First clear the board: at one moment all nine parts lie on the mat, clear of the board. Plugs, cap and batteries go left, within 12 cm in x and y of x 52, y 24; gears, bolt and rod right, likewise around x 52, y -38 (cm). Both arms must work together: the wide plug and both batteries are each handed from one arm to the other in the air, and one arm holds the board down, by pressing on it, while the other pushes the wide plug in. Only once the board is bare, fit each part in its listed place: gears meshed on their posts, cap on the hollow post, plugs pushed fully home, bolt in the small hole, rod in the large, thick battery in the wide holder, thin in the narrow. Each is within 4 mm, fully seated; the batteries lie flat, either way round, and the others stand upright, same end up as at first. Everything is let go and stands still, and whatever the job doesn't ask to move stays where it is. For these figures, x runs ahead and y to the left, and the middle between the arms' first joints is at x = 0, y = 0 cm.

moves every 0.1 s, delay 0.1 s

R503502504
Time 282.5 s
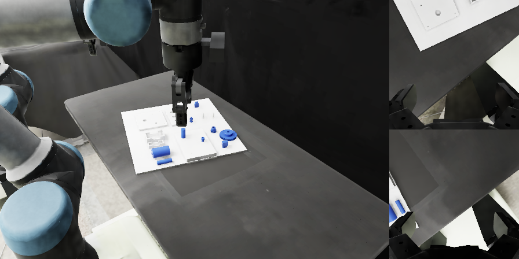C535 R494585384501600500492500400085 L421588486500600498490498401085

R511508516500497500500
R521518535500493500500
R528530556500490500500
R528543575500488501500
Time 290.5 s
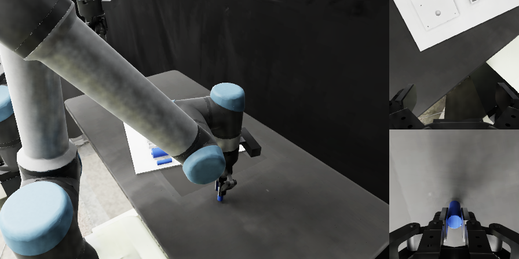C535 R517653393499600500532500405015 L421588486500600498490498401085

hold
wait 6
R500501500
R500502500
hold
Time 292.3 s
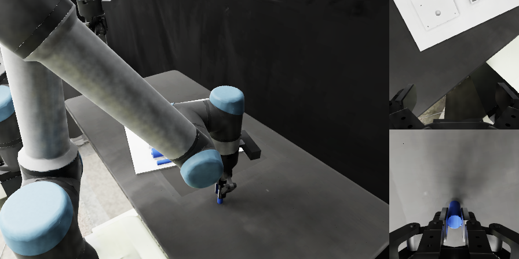C535 R517654393500600500532500405015 L421588486500600498490498401085

R499503500
R500503500
R500502500
R500500500
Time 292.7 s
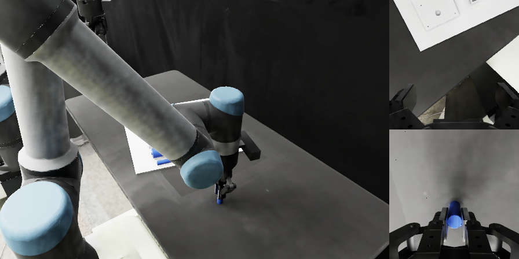C535 R517654393500600500532500405015 L421588486500600498490498401085

hold
hold
hold
R501500500500500500517
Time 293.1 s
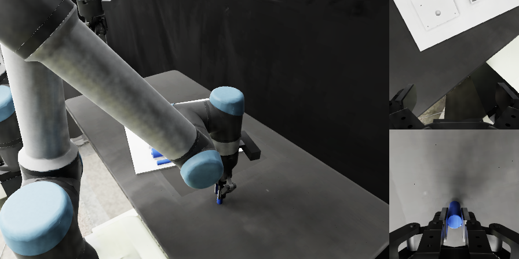C535 R516654393499600500532500405015 L421588486500600498490498401085

R501500500500500500517
R500500500500500500517
R500500500500500500510
R500496500
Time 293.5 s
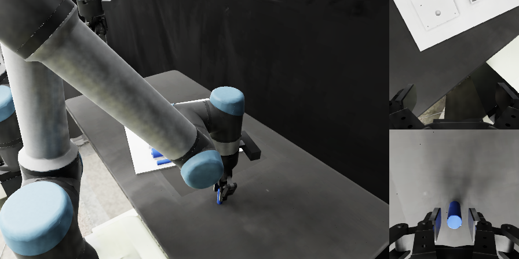C535 R517654393499600500532500405032 L421588486500600498490498401085

R500492500
R500483500
R501477500
R500469510500500499495
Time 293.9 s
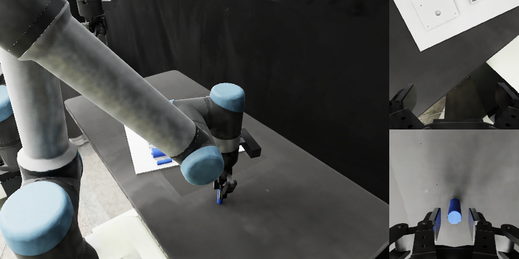C535 R516649393499600500532500405032 L421588486500600498490498401085

R498467520500500499495
R498477518500500499495
R499489508
hold
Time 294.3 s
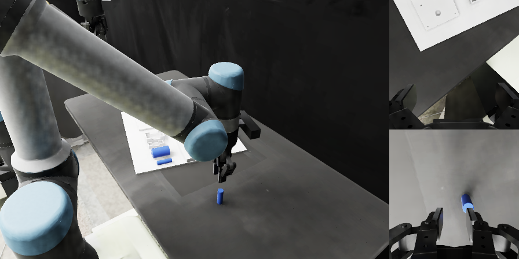C535 R516642397499600500532500405027 L421588486500600498490498401085

hold
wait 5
R502501512
R505503545
R503509588
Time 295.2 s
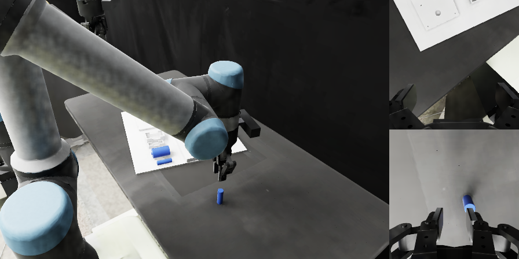C535 R517642402500600500532500405027 L421588486500600498490498401085

R493516623
R476524636
R464527624
R466523586
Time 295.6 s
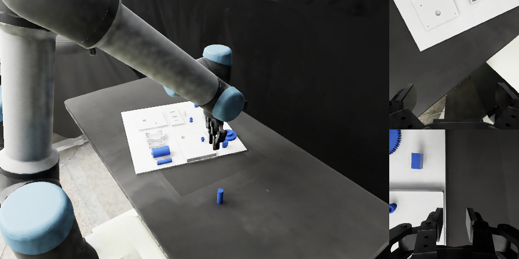C535 R509649452500600500532500405027 L421588486500600498490498401085

R482513540
R495504509
hold
hold
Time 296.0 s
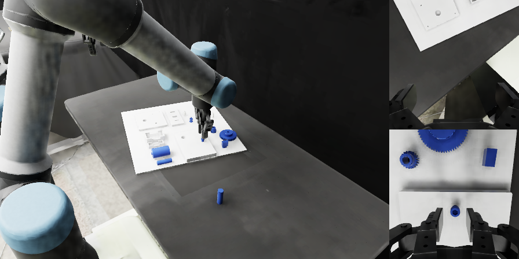C535 R506651458500600500532500405027 L421588486500600498490498401085

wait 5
R500506500
R500515500
R500518500
R500512499
R500504499
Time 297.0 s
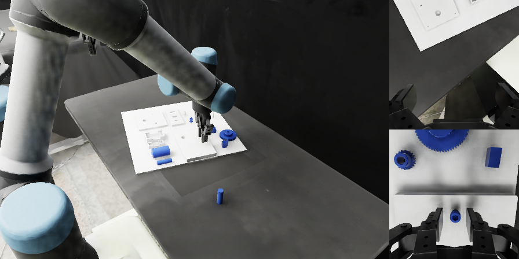C535 R506656458500600500532500405027 L421588486500600498490498401085

hold
hold
hold
R499500500500500500473
R500500500500500500473
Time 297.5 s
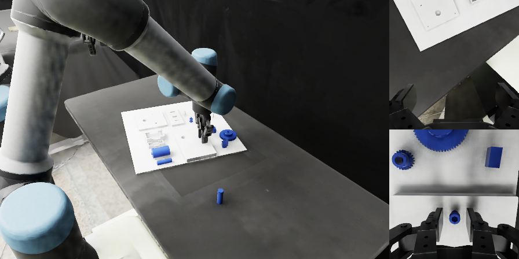C535 R506656458500600500532500405026 L421588486500600498490498401085

R500500500500500500474
R500500500500500500489
R500500500500500500489
R500500500500500500489
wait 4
R500498500
R500496500
R500494500
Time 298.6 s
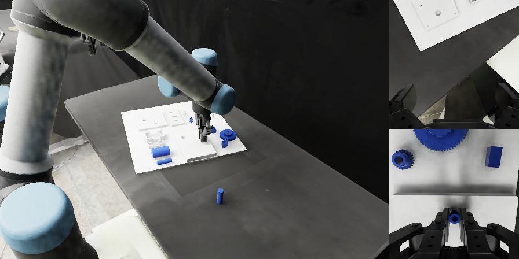C535 R506656458500600500532500405011 L421588486500600498490498401085

R500493501
R500492501
R500492501
R500491501
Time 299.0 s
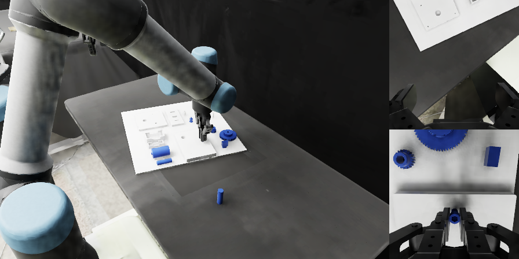C535 R506654458500600499532500405011 L421588486500600498490498401085

R500491501
R501487501
R501484501
R505474492
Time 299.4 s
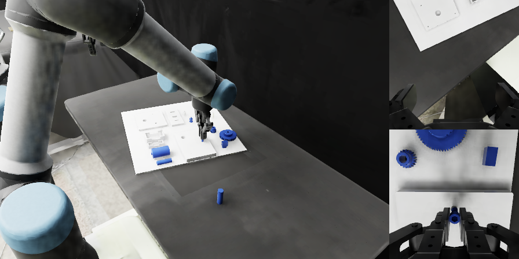C535 R505651458499600499532499405011 L421588486500600498490498401085

R509467483
R508474485
R503487494
R500498500
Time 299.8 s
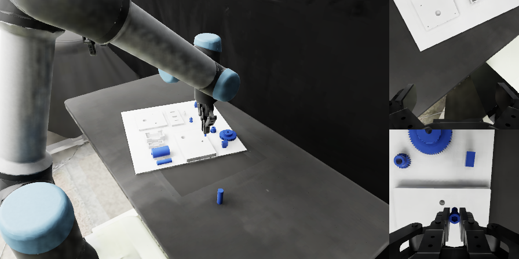C535 R508643453500600499532500405011 L421588486500600498490498401085

R500498500
R500498500
hold
hold
hold
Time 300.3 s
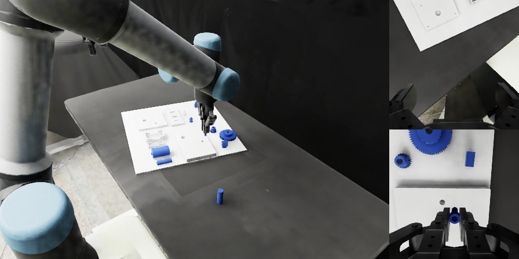C535 R508643453500600500532500405011 L421588486500600498490498401085

hold
R508503489
R527511461
R547521424
R556527395
R548528386
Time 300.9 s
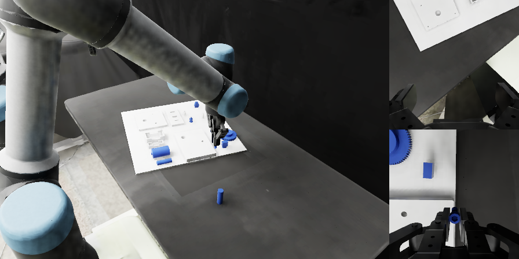C535 R523651425500600500532500405011 L421588486500600498490498401085

R533524398
R517516430
R507507467
R502501492
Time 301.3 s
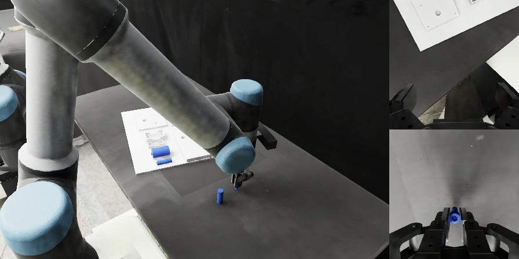C535 R530656402500600500532500405011 L421588486500600498490498401085

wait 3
R501501500
hold
hold
R500503500
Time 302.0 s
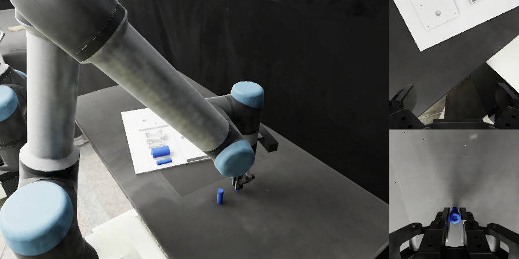C535 R530656402500600500532500405011 L421588486500600498490498401085

R500504500
R500503500
R499502500
R499503500
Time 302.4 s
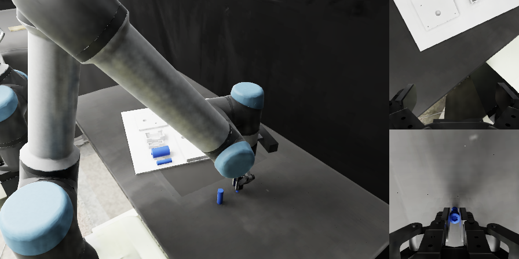C535 R530657403500600500532500405011 L421588486500600498490498401085

R499503500
R500503500
R499503499
R499503499
R499503500
R500503500
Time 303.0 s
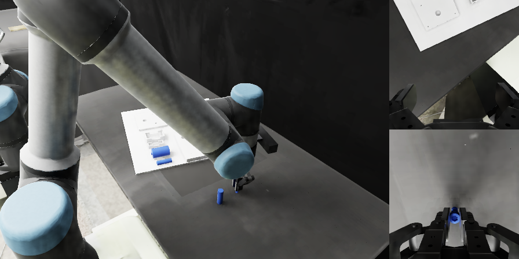C535 R530657402500600500532500405011 L421588486500600498490498401085

R500503500
R500500500
hold
hold
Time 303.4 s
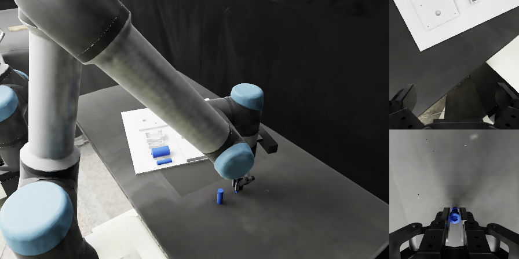C535 R530657402500600500532500405011 L421588486500600498490498401085

hold
R500501500500500500516
R500500500500500500516
R500500500500500500516
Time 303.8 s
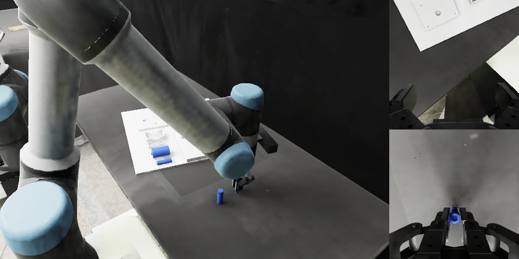C535 R530657402500600500532500405020 L421588486500600498490498401085

R500500500500500500508
R501497500
R500495500
R500489500
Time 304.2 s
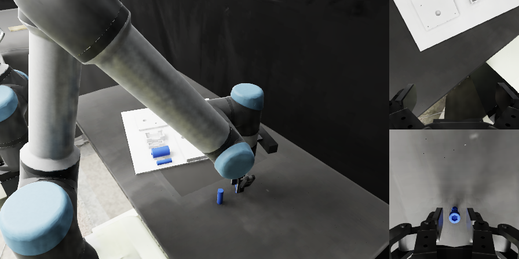C535 R530657402500600500532500405027 L421588486500600498490498401085

R501485500
R499475510
R497468520
R498475518
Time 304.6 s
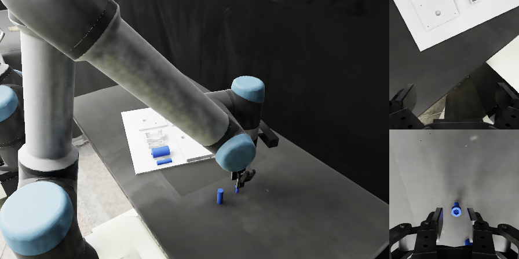C535 R529648406500600500532500405027 L421588486500600498490498401085

R500488508
hold
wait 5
R502500514
R505501552
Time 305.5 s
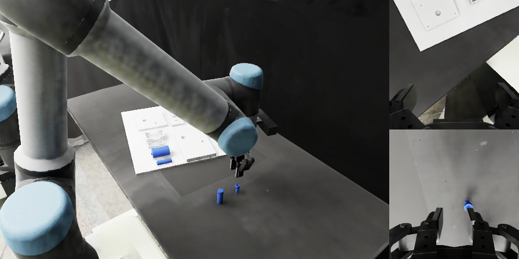C535 R529646411500600500532500405027 L421588486500600498490498401085

R502505602
R489511642
R486510600
R472515599
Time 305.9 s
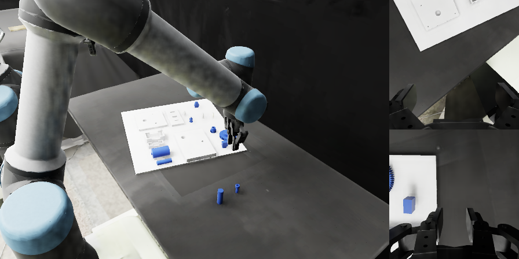C535 R527649451501600500532500405027 L421588486500600498490498401085

R463517595
R459517598
R476511545
R492505510
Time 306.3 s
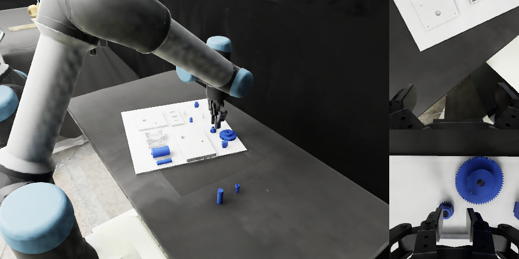C535 R516652477501600500532500405027 L421588486500600498490498401085

R499504499
R499503499
R499503499
R499503499
R499503499
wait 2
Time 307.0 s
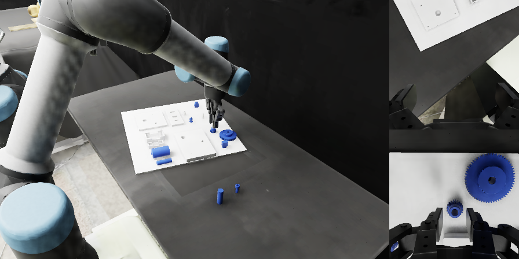C535 R516653477500600500532500405027 L421588486500600498490498401085

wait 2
R500504500
R500511500501500501500
R500514500
R500510500
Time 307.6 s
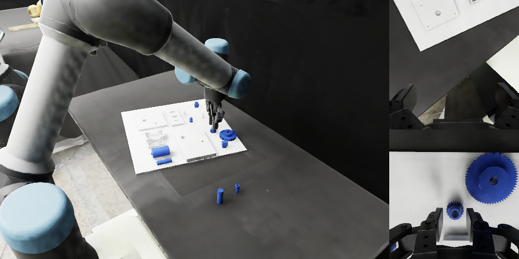C535 R516656477499600501532501405027 L421588486500600498490498401085

R500503500
hold
hold
hold
R500500500500500500473
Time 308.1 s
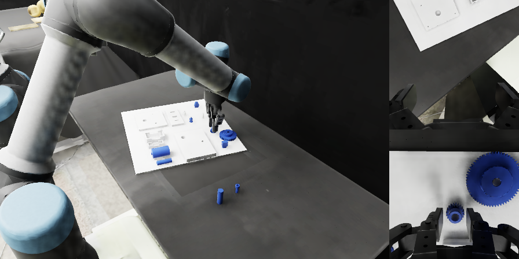C535 R516657477499600501532501405027 L421588486500600498490498401085

R500500500500500500473
R500500500500500500474
R500500500499500500487
R500500500499500500486
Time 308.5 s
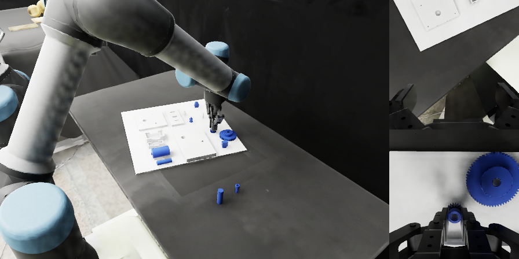C535 R516657477499600500532500405014 L421588486500600498490498401085

R500500500500500500486
hold
hold
hold
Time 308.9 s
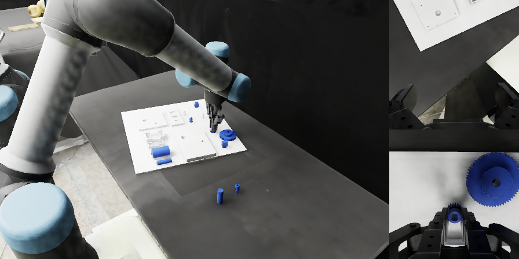C535 R516657477499600501532501405014 L421588486500600498490498401085

hold
R500498500
R500496500
R500491500
R500486500
R503476495
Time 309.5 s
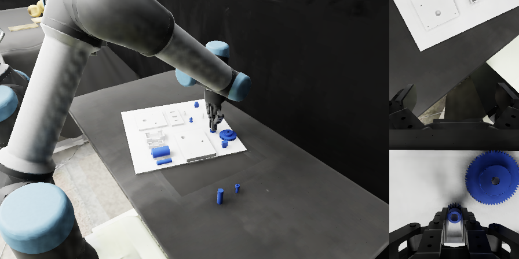C535 R515656477499600500532500405014 L421588486500600498490498401085

R505469490
R509464482
R509464478
R511465473
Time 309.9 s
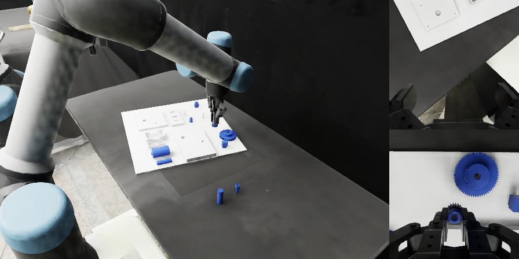C535 R518645471499600500532500405014 L421588486500600498490498401085

R511465471
R508477480
R504488491
R501497500
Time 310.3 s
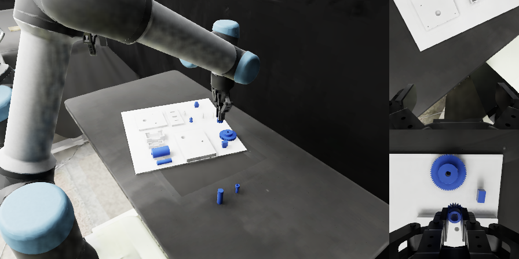C535 R520637464499600500532501405014 L421588486500600498490498401085

R501498500
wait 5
R508504489
R526517459
R544534419
R550545389
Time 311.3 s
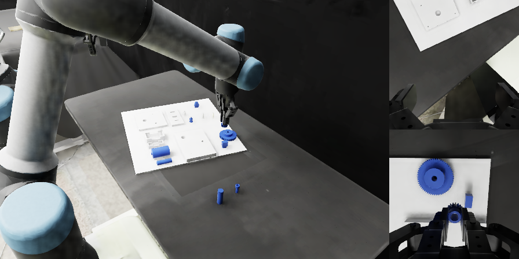C535 R531644445499600501532501405014 L421588486500600498490498401085

R540547379
R525539392
R511526426
R503511466
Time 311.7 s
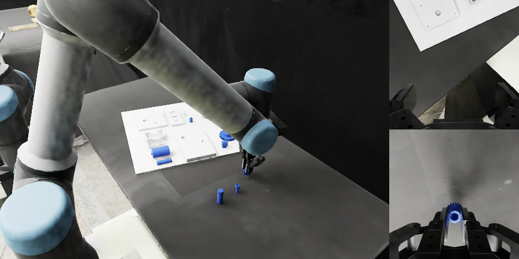C535 R540656412499600501532501405014 L421588486500600498490498401085

R500503492
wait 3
R499502500
R499502500
R499502500
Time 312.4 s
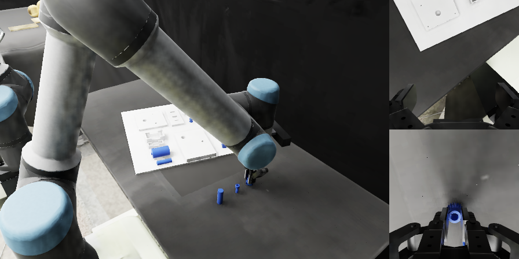C535 R540657410500600501532501405014 L421588486500600498490498401085

R500503500
R500504500
R500503500
R499502500
R499502500
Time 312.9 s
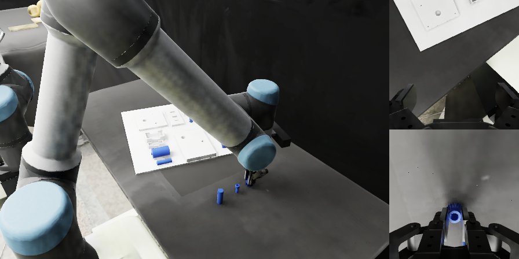C535 R540658410499600501532501405014 L421588486500600498490498401085

R499503500
R500502500
R500502500
hold
R500502500
R500502500
R500500500
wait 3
R500500500500500500516
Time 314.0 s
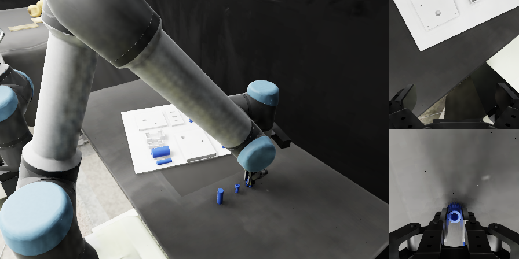C535 R540659410499600501532501405014 L421588486500600498490498401085

R500500500500500500516
R500500500500500500516
R500500500500500500509
R500498500
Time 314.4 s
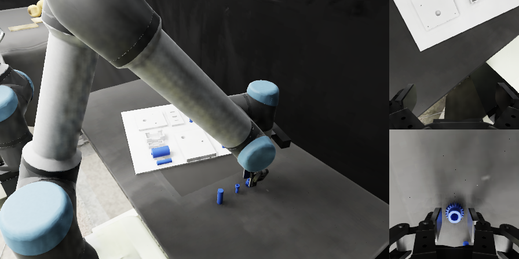C535 R540659410499600501532501405030 L421588486500600498490498401085

R500496500
R501491500
R501486500
R500476510500500499520
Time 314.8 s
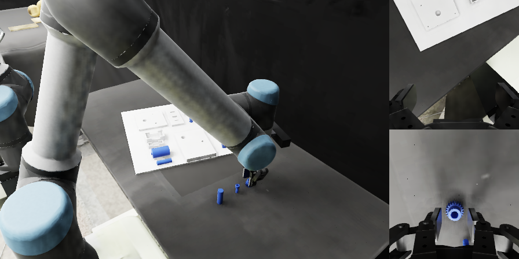C535 R539657410499600500532501405030 L421588486500600498490498401085

R498468520500500499520
R499475518500500499519
R500488508500501499507
R501498501
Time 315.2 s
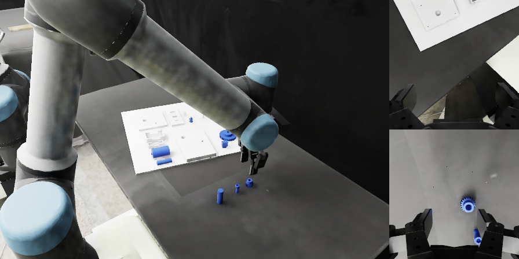C535 R539649415499600500531500405050 L421588486500600498490498401085

R501498501
R501498501
R501498500
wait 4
R501500516
R501502555
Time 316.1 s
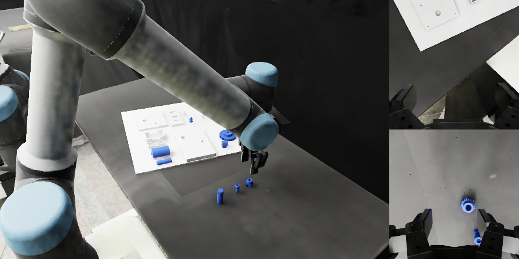C535 R539649416500600500531500405050 L421588486500600498490498401085

R494507605
R480513637
R466516635
R467514597
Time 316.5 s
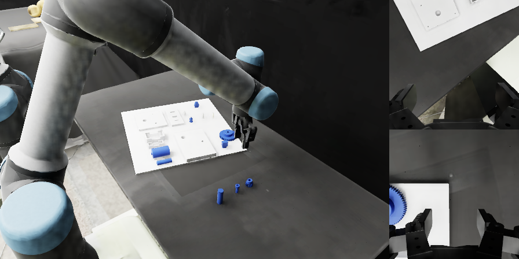C535 R532652463500600501531500405050 L421588486500600498490498401085

R481509546
R494505511
R499503499
R499503499
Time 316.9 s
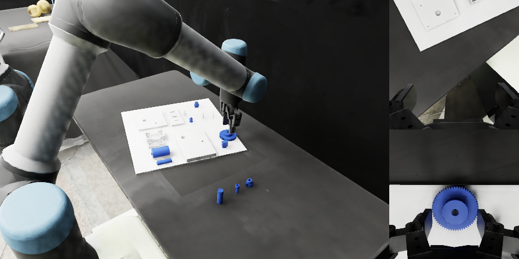C535 R529653470500600500531500405050 L421588486500600498490498401085

R499503499
R500502500
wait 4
R500505500
R500512500
